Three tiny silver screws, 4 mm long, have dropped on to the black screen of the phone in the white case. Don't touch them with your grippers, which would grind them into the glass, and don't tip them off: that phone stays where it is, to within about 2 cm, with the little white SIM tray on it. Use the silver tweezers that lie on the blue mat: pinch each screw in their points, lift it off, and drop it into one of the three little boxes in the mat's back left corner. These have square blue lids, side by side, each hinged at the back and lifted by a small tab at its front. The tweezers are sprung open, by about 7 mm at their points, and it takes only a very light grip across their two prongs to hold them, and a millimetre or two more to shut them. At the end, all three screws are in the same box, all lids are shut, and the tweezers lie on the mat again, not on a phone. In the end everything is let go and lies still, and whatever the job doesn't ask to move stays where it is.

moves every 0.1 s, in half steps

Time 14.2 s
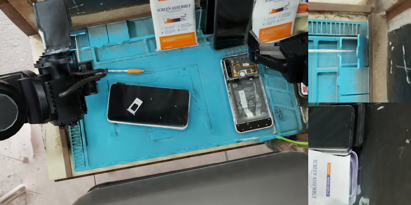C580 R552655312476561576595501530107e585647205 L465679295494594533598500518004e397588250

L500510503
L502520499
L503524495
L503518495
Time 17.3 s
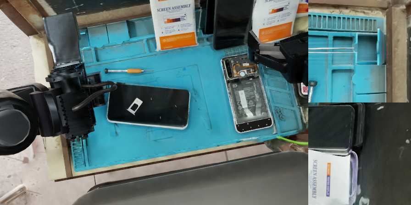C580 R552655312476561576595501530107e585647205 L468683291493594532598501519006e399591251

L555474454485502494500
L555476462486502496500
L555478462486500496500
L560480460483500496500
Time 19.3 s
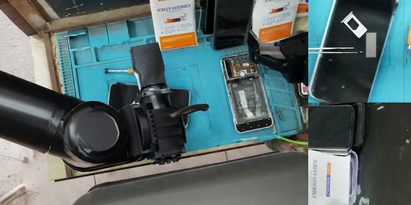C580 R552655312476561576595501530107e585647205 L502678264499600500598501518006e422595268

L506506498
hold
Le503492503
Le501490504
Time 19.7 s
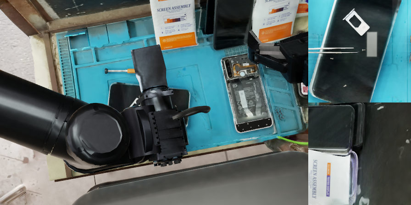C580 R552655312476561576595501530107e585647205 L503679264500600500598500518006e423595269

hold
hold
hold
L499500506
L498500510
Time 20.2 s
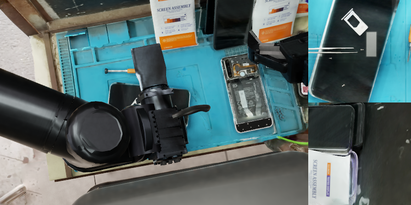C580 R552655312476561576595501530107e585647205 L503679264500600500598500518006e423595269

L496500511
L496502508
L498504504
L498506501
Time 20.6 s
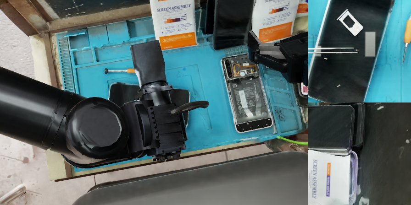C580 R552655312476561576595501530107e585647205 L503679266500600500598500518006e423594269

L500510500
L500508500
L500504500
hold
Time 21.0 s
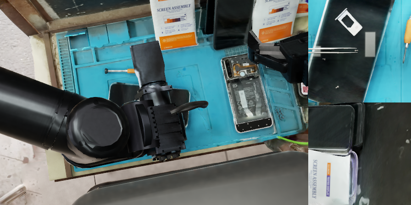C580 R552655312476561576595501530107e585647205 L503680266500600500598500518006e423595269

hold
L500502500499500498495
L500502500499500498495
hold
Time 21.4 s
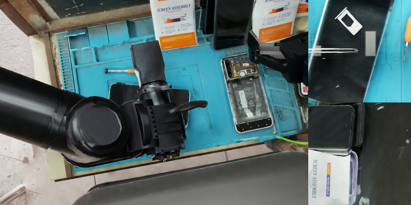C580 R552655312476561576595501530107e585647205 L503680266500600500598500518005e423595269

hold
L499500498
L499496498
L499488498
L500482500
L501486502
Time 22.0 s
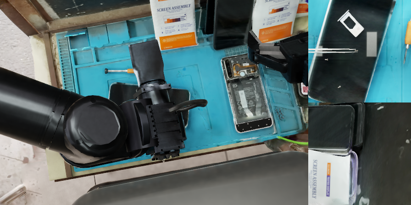C580 R552655312476561576595501530107e585647205 L503678266500600499598500519004e422594269

L501492502
L500496500
hold
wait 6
L480494514504500502497
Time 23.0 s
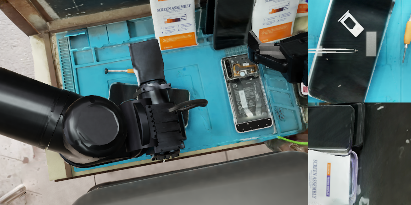C580 R552655312476561576595501530107e585647205 L502677266500600500598500518004e421593268

L458486527507500502497
L440494537513500503497
L437504540515500503497
L448508528511500504497
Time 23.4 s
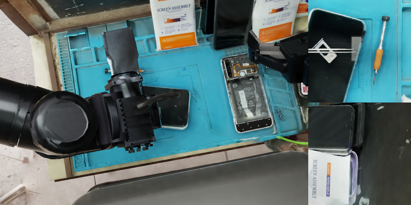C580 R552655312476561576595501530107e585647205 L491677273499600508598500518004e413588265

L449510529514500504497
L444512536515500503497
L447512531513500503497
L448514535514500504497
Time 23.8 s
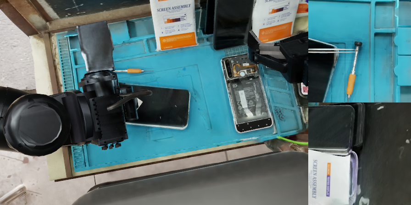C580 R552655312476561576595501530107e585647205 L481679280497598519598499518004e407586261

L444518539517500504497
L448516535514498504497
L456516531511498504497
L463516534510500502497e482510481
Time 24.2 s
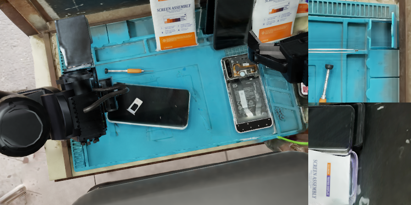C580 R552655312476561576595501530107e585647205 L473681287495596528598500518004e403585258

L466518531508500504497e482512481
L474516525507500502497
L485510513
L486508512
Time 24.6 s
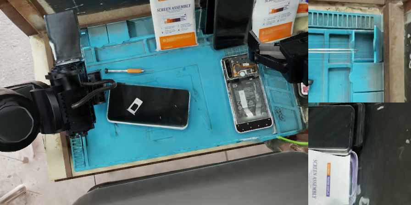C580 R552655312476561576595501530107e585647205 L468684292494594533598500518004e401586255

L490508516
L490508516503498500497
L495506512
L495506507
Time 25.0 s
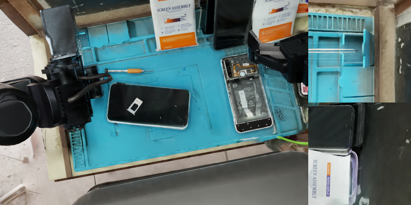C580 R552655312476561576595501530107e585647205 L466684295494594534598500519004e401586255

L495506507
L497504505
L498506504
L501510504
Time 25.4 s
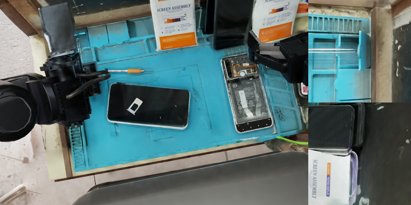C580 R552655312476561576595501530107e585647205 L465685296494594534598500519004e401586255

L501508502
L499506498
L500504497
hold
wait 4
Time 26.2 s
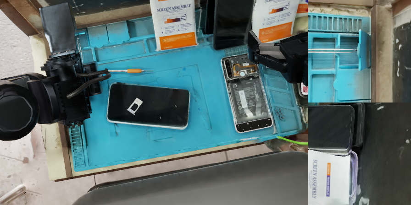C580 R552655312476561576595501530107e585647205 L465686296494594534598500519004e401586255

L500502500500500500514
L500502500500500500505
hold
hold
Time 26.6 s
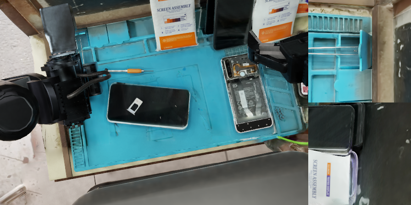C580 R552655312476561576595501530107e585647205 L465686296494594534598500519008e401586255

hold
hold
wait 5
L500498500500500500493
L500498500500500500493
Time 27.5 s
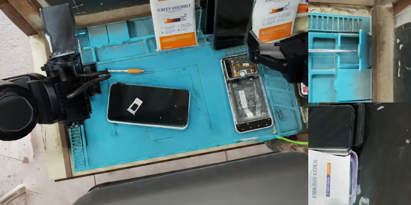C580 R552655312476561576595501530107e585647205 L465686296494594534598500519004e401586255

hold
hold
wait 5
L500502500500500500514
L500502500500500500505
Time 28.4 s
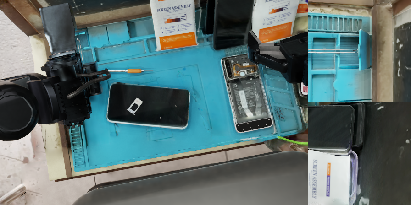C580 R552655312476561576595501530107e585647205 L465686296494594534598500519008e401586255

hold
hold
hold
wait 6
L500492497
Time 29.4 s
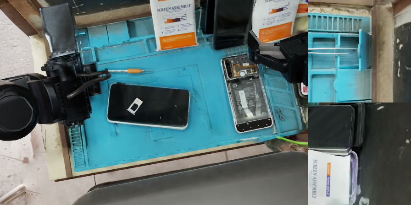C580 R552655312476561576595501530107e585647205 L466686296494594534598500519006e401586255

L501486494
L514478476
L526474460497500500500
L543474449492502496500
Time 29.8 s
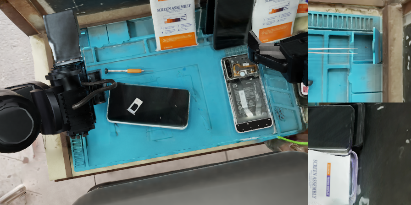C580 R552655312476561576595501530107e585647205 L468683292493594533598501519006e401586255

L550476448487502497500
L550478451487502497500
L553480454486502496500e513520510
L553482451483500496500e517522512
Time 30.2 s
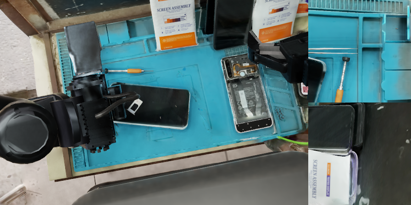C580 R552655312476561576595501530107e585647205 L478679281495597523598501519006e404588258

L549484456486500496500
L551484458489502496500
L554486452486502496500
L554486452486502496500
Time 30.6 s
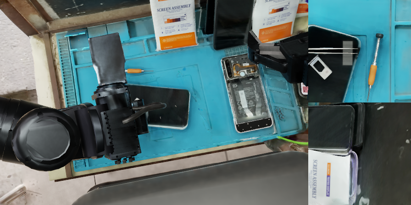C580 R552655312476561576595501530107e585647205 L488676271497599513598501518006e410592262

L554488455486500496500
L556490451483500496500
L551492455486502496500e544502528
L545498463490502498500e546496530
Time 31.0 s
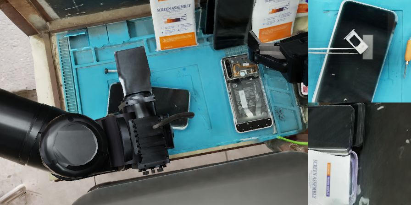C580 R552655312476561576595501530107e585647205 L498675263500600503598500519006e416594265

L534502472
L529504476
L522504476497500500500
L519502479e524496514
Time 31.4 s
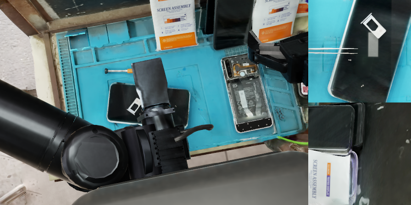C580 R552655312476561576595501530107e585647205 L504676258500600501598500519006e424596269

L516502484e523490512
L511500491498502501500
L506502492
L505504496
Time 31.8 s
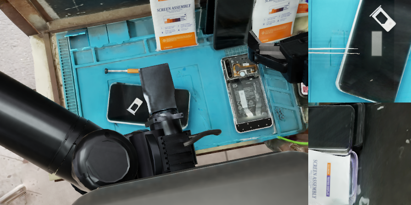C580 R552655312476561576595501530107e585647205 L506677256500600500598500519006e427596271

L503506495
L505508496
L506508495
L505504496
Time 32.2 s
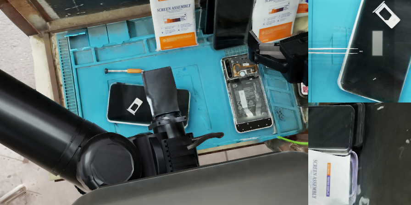C580 R552655312476561576595501530107e585647205 L507678255499600500598501519006e429597271

hold
hold
hold
L497500505
L496502511
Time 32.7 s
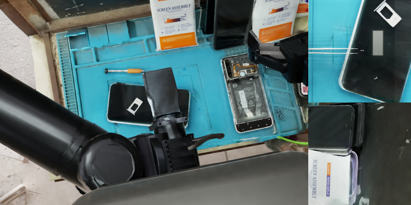C580 R552655312476561576595501530107e585647205 L507678255500600499598501518006e429597271

L496502514
L498500507
L498500504
L500506503
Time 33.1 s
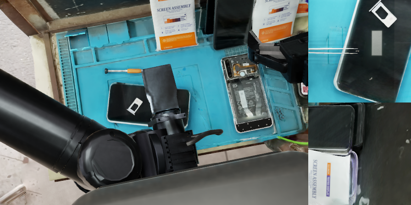C580 R552655312476561576595501530107e585647205 L507679256500600500598500518006e428597271

L498510501
L499506498
hold
hold
hold
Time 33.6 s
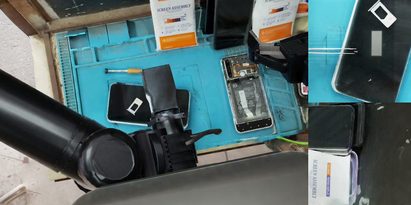C580 R552655312476561576595501530107e585647205 L507680256499600500598501519006e428597271

L500500500500502500494
L500500500500502500494
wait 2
L500498500
L500496500
L500488500
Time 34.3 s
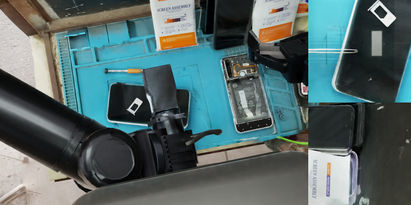C580 R552655312476561576595501530107e585647205 L507679256499600500598501518004e428597271

L500482500
L500486500
L498494501
hold
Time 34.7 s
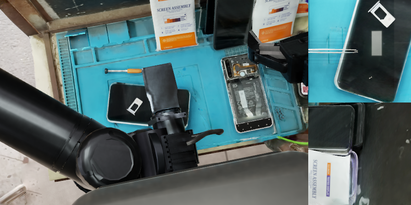C580 R552655312476561576595501530107e585647205 L507678256500600500598500518004e427596271

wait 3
L477494516503500500497
L453486534506500501497
L463490531
L463500531508498501497
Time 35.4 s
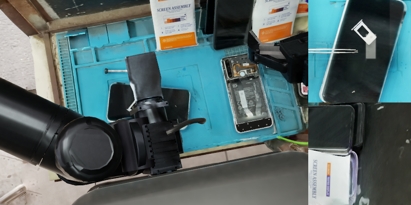C580 R552655312476561576595501530107e585647205 L501676261499600502598500518004e422592269

L451506538514500501497
L438508544515498503497
L438510544514500504497
L439512546514500504497
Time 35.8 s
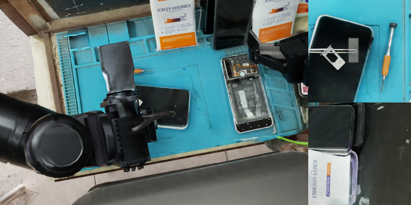C580 R552655312476561576595501530107e585647205 L489677270498599513598499517004e413587265

L442512546514498504497
L442512546514498504497
L443514547515500503497
L442516549514498504497
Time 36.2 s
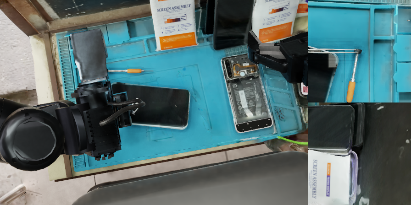C580 R552655312476561576595501530107e585647205 L478680280496597524598499518004e407584261

L446518548514498504497
L453516547514500504497
L461516538510500502497e482506481
L469512531507498502497e483510483
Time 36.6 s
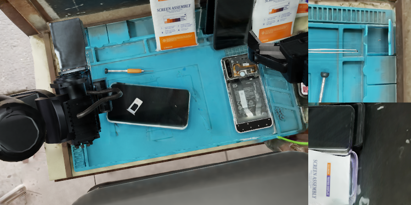C580 R552655312476561576595501530107e585647205 L470683288494595532598500518004e403583258

L480510519504498502497
L488508517
L488508517
L488506517
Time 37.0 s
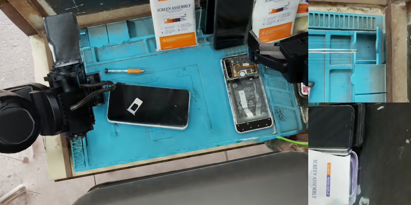C580 R552655312476561576595501530107e585647205 L467684291494594533598500518004e402583257

L490504516
L492504512
L493504511
L495502509
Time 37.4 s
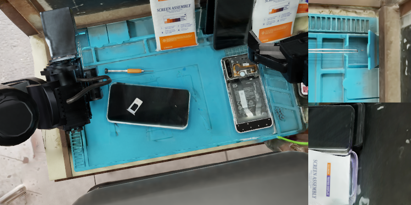C580 R552655312476561576595501530107e585647205 L466685294494594533598500518004e402583257

L496506508
L498508507
L500506503
L500504500
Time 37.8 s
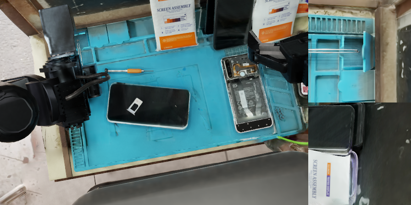C580 R552655312476561576595501530107e585647205 L465686295494594533598500518004e403583257

hold
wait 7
L502502499502500499514
hold
hold
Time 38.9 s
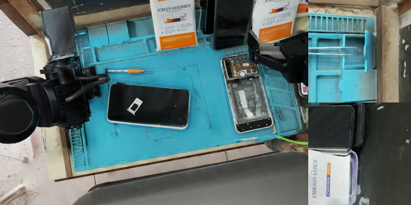C580 R552655312476561576595501530107e585647205 L465686295494594533598500518016e403584257

L500498500501500502493
L500498500501500502491
L501498502500500500494
hold
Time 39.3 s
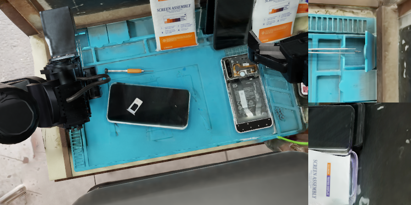C580 R552655312476561576595501530107e585647205 L465686295494594534598500518006e403584257

hold
hold
hold
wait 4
L500500500500500500496
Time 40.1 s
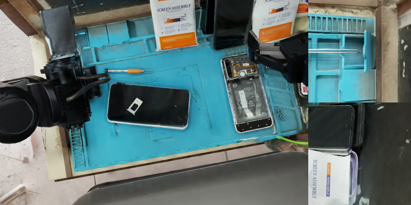C580 R552655312476561576595501530107e585647205 L465686295494594534598500518005e403584257

hold
hold
hold
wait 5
L500500500500500500514
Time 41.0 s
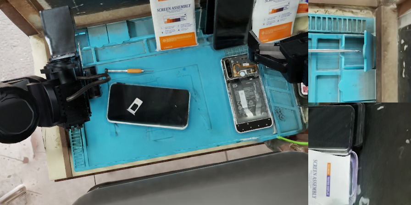C580 R552655312476561576595501530107e585647205 L465686295494594534598500518005e403584257

L500500500500500500505
hold
hold
hold
